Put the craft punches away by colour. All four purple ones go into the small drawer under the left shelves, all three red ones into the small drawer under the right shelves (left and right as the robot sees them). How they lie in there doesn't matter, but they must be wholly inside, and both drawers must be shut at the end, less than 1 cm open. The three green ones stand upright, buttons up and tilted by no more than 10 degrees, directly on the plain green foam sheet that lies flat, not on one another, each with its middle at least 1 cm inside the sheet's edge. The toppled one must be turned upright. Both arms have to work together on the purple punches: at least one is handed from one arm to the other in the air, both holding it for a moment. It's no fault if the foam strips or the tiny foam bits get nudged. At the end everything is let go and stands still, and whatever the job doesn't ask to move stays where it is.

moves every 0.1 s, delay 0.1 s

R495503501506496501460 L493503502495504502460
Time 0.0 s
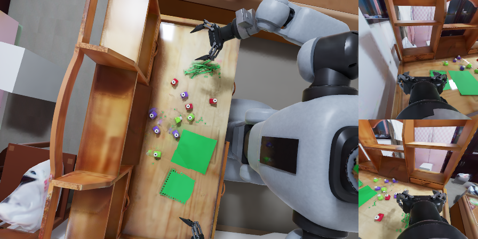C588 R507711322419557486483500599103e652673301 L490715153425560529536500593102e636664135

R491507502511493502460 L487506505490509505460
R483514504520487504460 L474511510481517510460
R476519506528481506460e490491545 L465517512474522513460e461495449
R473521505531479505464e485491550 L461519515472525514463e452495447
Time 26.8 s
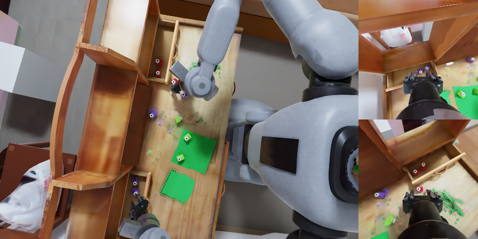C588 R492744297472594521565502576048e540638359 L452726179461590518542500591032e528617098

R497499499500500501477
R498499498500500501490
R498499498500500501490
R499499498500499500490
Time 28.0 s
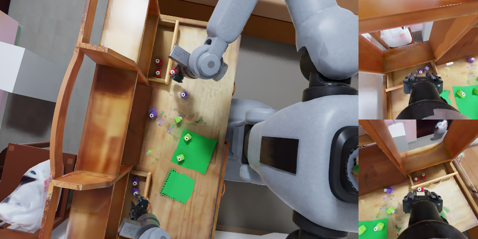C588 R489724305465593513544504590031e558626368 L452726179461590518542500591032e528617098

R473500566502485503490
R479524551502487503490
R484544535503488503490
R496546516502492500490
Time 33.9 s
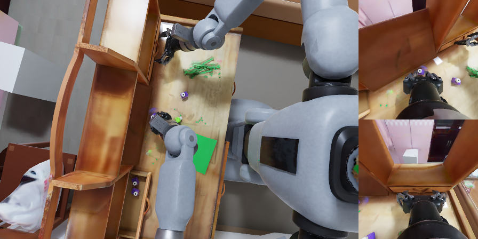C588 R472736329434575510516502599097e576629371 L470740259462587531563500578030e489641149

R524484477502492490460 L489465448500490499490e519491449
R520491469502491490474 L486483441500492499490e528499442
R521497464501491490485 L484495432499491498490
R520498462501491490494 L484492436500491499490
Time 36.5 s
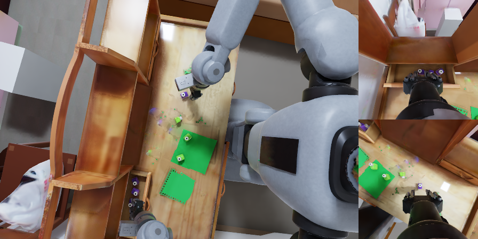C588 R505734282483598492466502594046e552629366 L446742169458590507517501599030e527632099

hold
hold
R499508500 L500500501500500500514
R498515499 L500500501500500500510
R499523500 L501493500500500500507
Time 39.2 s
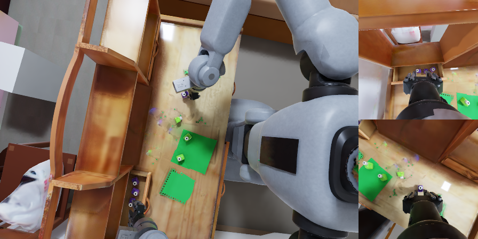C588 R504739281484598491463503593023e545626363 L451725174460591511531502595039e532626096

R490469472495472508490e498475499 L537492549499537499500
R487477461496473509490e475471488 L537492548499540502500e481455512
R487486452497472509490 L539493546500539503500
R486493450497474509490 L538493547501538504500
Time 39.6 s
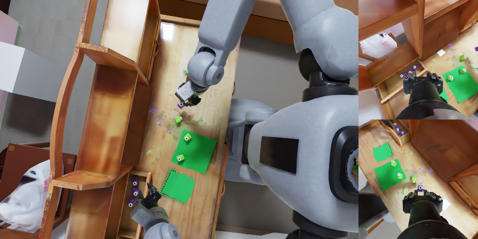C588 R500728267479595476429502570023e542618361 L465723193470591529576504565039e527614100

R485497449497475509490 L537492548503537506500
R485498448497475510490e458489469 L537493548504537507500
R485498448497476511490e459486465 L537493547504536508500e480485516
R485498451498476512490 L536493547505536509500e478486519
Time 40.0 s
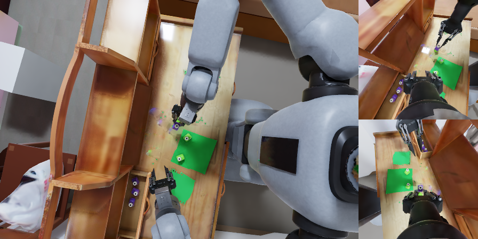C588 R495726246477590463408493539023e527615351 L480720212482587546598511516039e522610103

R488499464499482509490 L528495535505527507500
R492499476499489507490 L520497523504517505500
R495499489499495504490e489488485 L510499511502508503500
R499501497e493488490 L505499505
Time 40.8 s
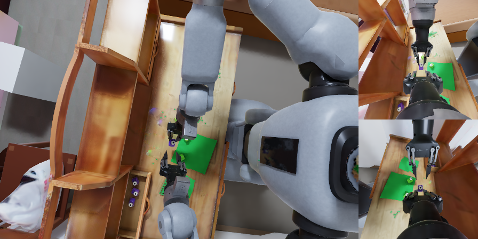C588 R491726232476586455403481517023e515610339 L490718225492583556596521483039e516607108

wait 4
L500505504
L500511509
L499516511
L498517511
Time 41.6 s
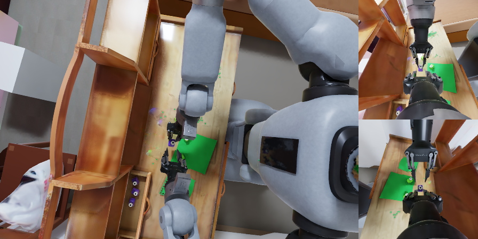C588 R491726232475586455403481517023e515610339 L491721228492582556596522482039e512607111

L498512507
L498508504
L497504502499499500472
L498502500499499500472
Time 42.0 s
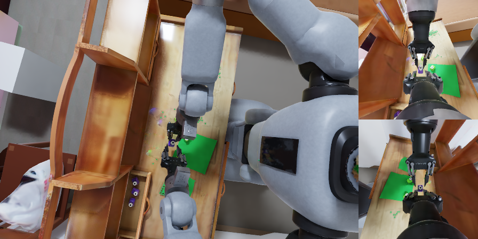C588 R491726232475586455403481517023e515610339 L491725231492583556596521482035e508609115

L498501499499500500481
L499501499500500500491
L499501499500500500491
L499501499500500500491
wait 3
R500500500500500500520
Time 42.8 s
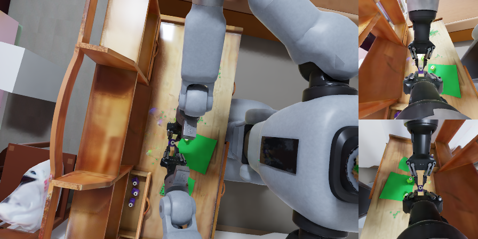C588 R491726232475586456403481517023e515609339 L490725231492583556596522482022e507609115

R500500500500500500520
R502494503500500500515e499482494 L498494491499498499490
R504489506500500500505e502475495 L496488483499497499490
R506490513499506501500 L482492465498484496490
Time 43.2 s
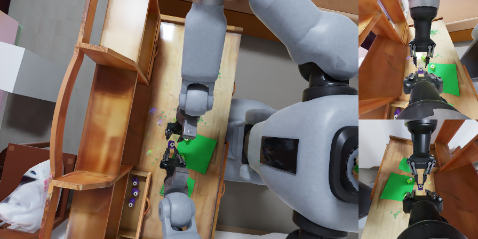C588 R491724232475586455403481518041e516607339 L490724228492583555597520484022e510609113

R509493517496513502500 L471499450496472493490
R513502519494517502500 L465502443496467493490
R516509518492518501500e517526523 L463501444497467494490
R518513519491518501500e519531523 L462501443498466495490
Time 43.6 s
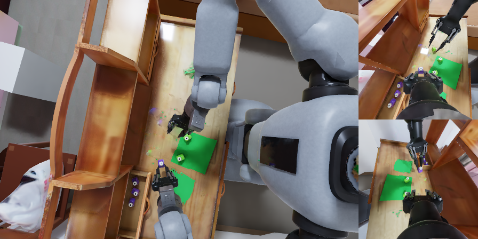C588 R491721238464582456408478534042e521608344 L480724211482587546598512516022e521610103

R517514521491518502500 L461500443498466497490
R517515520490518501500 L462501442500466498490
R517515520490518501500 L462502443501466499490
R516515521489518501500 L463504441502466499490
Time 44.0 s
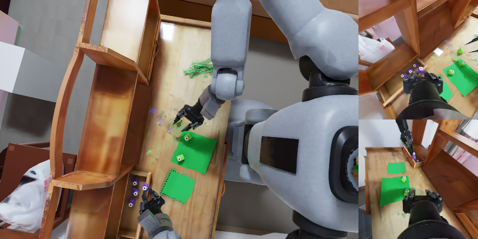C588 R496725246446572456424481562042e530622354 L463725184466589530574506567022e534615095

R517515521489517501500e531535518 L463504442502467500490
R515516522489516502500e532533516 L467517449504464502490
R514516522488516502500 L472528457505462504490
R512515519491512501500 L488533475502478502490
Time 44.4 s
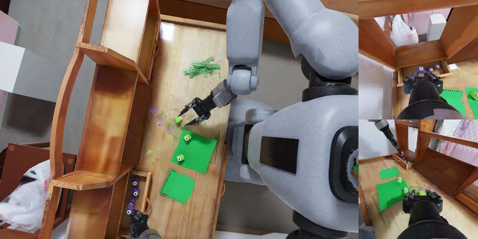C588 R500729253432561458442490581042e540634360 L449730163453587514530501595022e538618094

R510513514495508500500 L496529492500493501490
R505507508498504499500 L499519500e492508504
R503505504 L500510500e497507501
R500502502 L498502500
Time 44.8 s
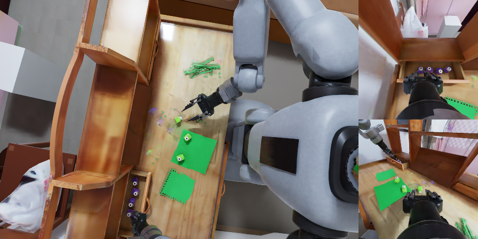C588 R503732257428557461450496586042e545640362 L447740158451586508517500599022e533621095

R500501502
R500501502
R500501502
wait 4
R494507497 L500499501500501500514
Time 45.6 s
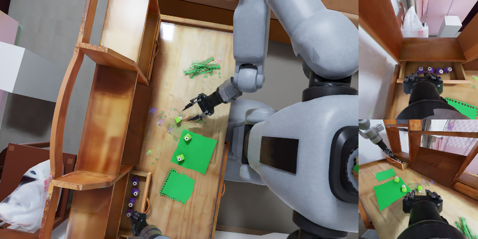C588 R503732258428558461450496586042e545640361 L447740158450586508517500599022e533621095

R488514494500498500500 L500499501500501500512
R484519490500496501500 L501492500500500500508
R481523490500497501500 L501485500
R486517492 L502471501
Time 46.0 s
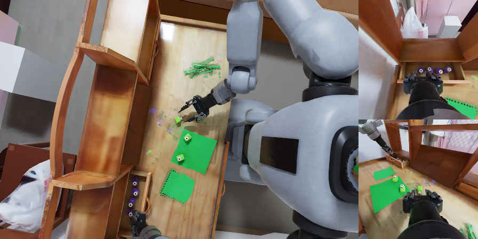C588 R498738256429558459448496585042e541642359 L446739158450586508517501598032e535621095

R492509495e497509496 L504461501
R498504496500500500470e502506499 L503466502
R499503498500500500470 L503477503
R500501499500500500479 L503489501
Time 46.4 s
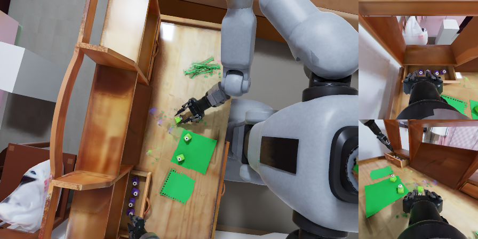C588 R495742254429557459447496585029e539645357 L447726158450586508517501599032e541620092

R501501499500500500489 L501495501
R501501499500500500489
R501501499500500499489
hold
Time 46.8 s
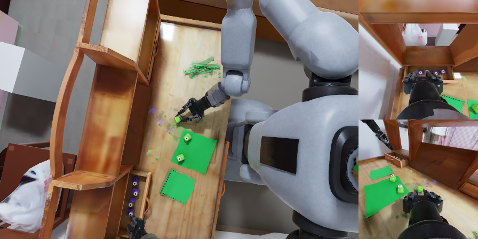C588 R495742254429557459447496585024e539645357 L447724158450586508517500598032e543620092

hold
hold
hold
R501490499500497500490 L507503502500500502540
R501480498500495500490 L515505505501500504540
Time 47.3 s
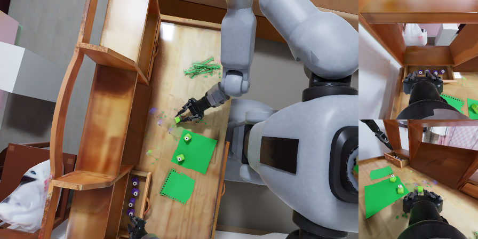C588 R495741254430558458446496584024e539644357 L448724158449586508517501598038e544620091

R499477499509483506490 L532512512502500506540
R500479497518471512490 L541514517502500509539
R499482498519468516490e509467510 L542526521503501509528
R500483495517467517490e510472508 L533534520503501510515
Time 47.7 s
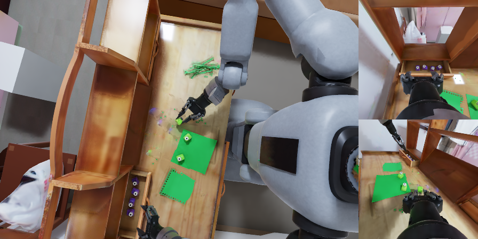C588 R497735251439559447424477561024e540633360 L458728162439578510516501599092e550622090

R501487495517469520490 L518533511501501505500
R500488493517469523490 L507527506
R506492487517470523490 L496512500
R505492485518472525490e481489489 L499506499e499504500
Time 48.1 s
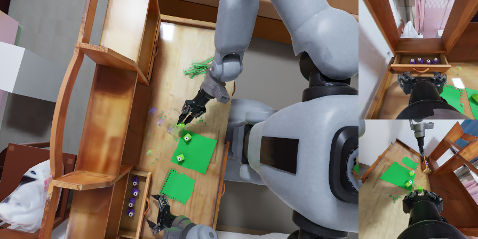C588 R499730248450557435419442511024e538623360 L464738166433574511517500599101e543624092

R509494481518473526490e478493485 Le503504499
R511494477517474526490
R514496475517473526490
R515497474517472526490
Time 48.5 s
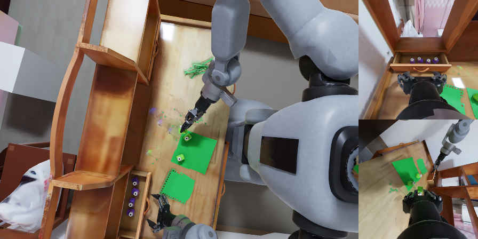C588 R502729242454557432447421470024e529620353 L464739167434574512517500599101e543625092

R515499474517472526490e463492461
R515500474517472526490e476501473
R514502477516473526490
R513502478514474527490
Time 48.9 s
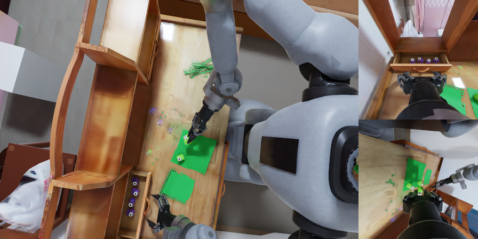C588 R507730233459558430500423436024e514618339 L464739166434574511517500598101e543625092

R510505481515475527490e491513489
R508508484517475526490
R507508485519475525490
R506509488521474525490e477489458
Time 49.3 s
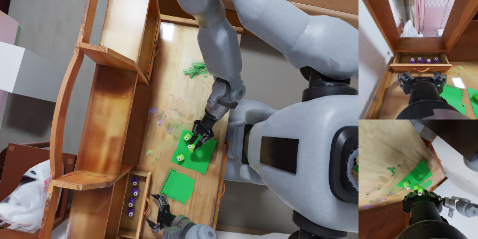C588 R511733225463561430558456431024e508621329 L464739166434574512517500598101e543625092

R507511490520472523490e487492472
R503511493519473522490
R500517495515483513490
R500523497510493503490e499516499
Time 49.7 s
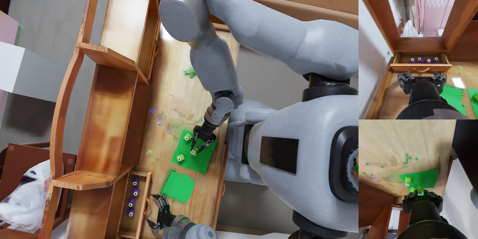C588 R513737222467568434587494450024e500616314 L463739166434574512517500598101e543625092

R500517498505498500490e506524521
R498508499
R499503499
Re503505507
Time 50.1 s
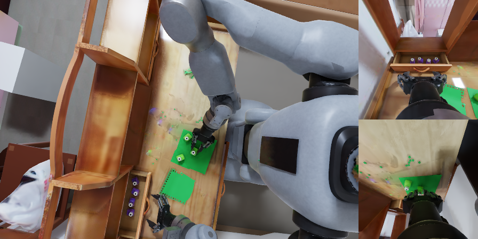C588 R513744222469573439590500456024e500622315 L464739166434574512517500598101e543625092

Re503504507
hold
hold
hold
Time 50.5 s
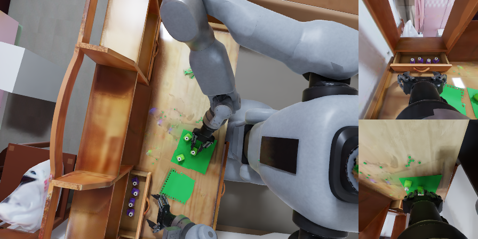C588 R513744222469573439590501455024e501623316 L464739166434574512517500598101e543625092

R500499500500500500517 L493500501
R500499500500500500517 L487500502
R500487500500500500513e507497517 L472499506
R500475500e510488523 L462499508
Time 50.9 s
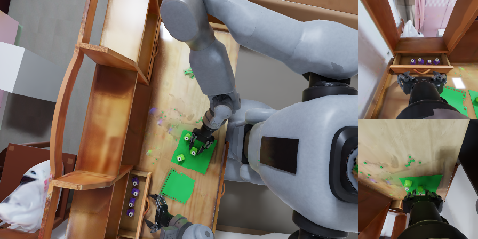C588 R513744222469573439590501455036e501623317 L461740166434574511517500599101e541625092

R499467499 L455497508
R500467499 L455498507
R501479499 L464498505e483507509
R500492499 L473498503e490508505
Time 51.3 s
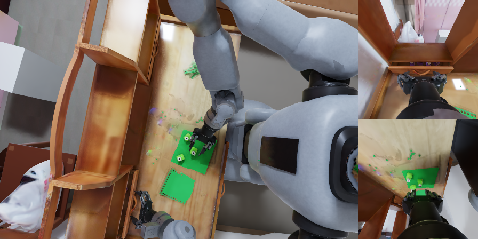C588 R513732222469573439590501455039e504616324 L445740170434574512517500598101e530625097

Re503503506 L484499502
Re503504507 L489499502
L495500502
L497499502
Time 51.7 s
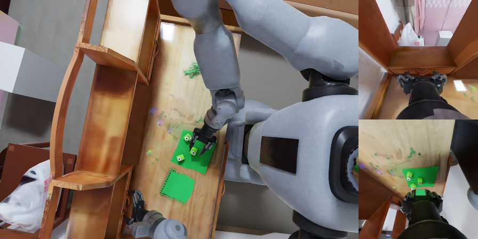C588 R513731222469573439590501455039e505615325 L439740170434574511517500599101e527627099

L498499502
L499499502
L499499502
L498499502
L499499502
L499499501
L499499500
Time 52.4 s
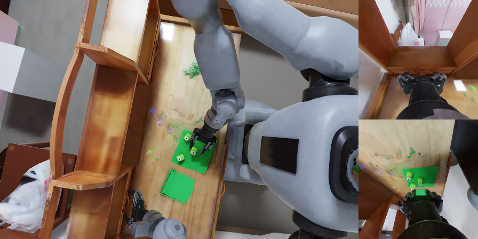C588 R513731222469573439590501455039e506615326 L439740171434574511517500598101e527627099

L499499500
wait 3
R499497511498504497531 L504493499
R497495523497508494531 L510487499
R491491546496517489522 L520475497
R488487562494524485506 L530467496
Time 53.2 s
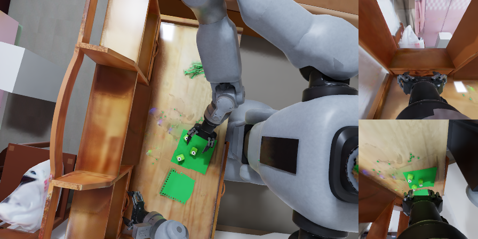C588 R513730228469573439585492448067e512613334 L440735170433573511517501599101e531626097

R486485569493527484500 L524471499
R486484569492527485500e589479563 L517480503
R487488553494520489500e576488545 L510491501
R489491537496515493500 L506499500
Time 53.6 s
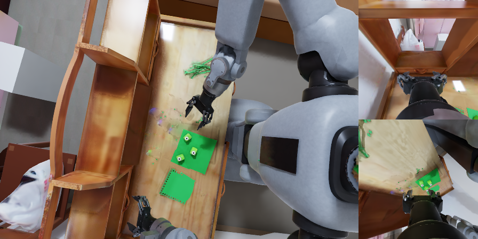C588 R510725253466575443558469425070e538604357 L447724169433573511517500599101e541624092

R492495519499507498500 L505503500
R495498507 L505503499
R498500502 L505503499
R498500502 L505503499
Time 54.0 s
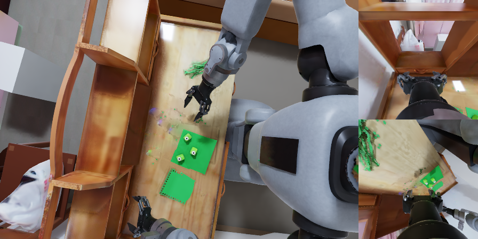C588 R508723260464575444550465421070e550603363 L447724169433573512517500599101e542624092

R498500502 L503503500
R498500502 L502502500
L502502499
L501501500
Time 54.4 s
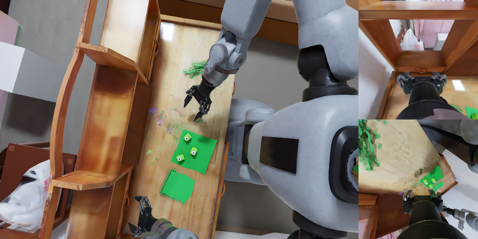C588 R508723260464575444550465421070e550602363 L448724169433574512517500599101e542624092

L501501500
hold
hold
hold
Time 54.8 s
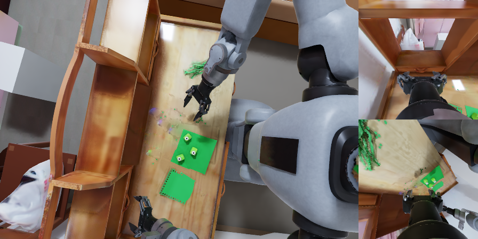C588 R508723260464575444550465421070e550602363 L448725169434574511517500598101e542624092

hold
hold
hold
hold
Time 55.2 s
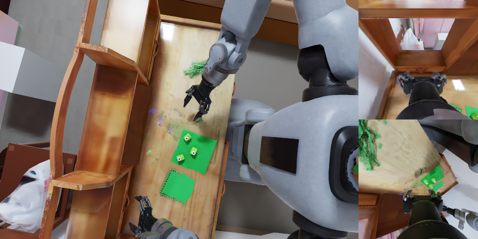C588 R508723260464575444550465421070e550602363 L448725169434574511517500598101e542624092

hold
hold
hold
hold
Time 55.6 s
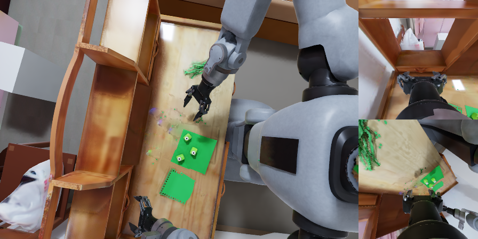C588 R508723261464575444550465421070e550602363 L448725169434574511517500598101e542624092

done
